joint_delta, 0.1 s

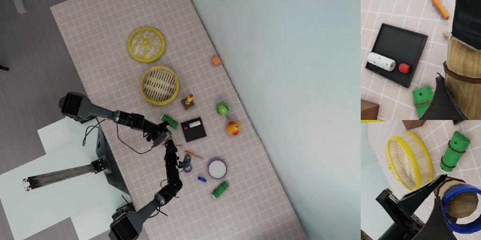R joints 10 103 -61 75 51 -10, 360 -64 136, 23 81 -55, -39 -44 -81, 48. L joints -38 106 -74 -10 27 50, 363 -8 107, 39 -42 -82, -92 -24 -32, 38. Camera 407 -88 1199, 5 11 -99, 91 -42 0

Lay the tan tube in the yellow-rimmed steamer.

R499509486498504501494 L500500500500500500495
